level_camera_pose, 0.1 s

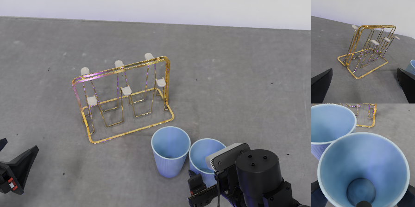R 108 554 300, -36 59 73, 89 0 45, 72. L -250 455 285, 47 21 85, 86 -34 -39, 88. Camera 622, 0 76 65, 100 0 0
R527638325464559573589500545072 L437614321547521585586466461088

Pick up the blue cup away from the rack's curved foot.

R527631324462558572590505543056 L439612322549521585583458462088
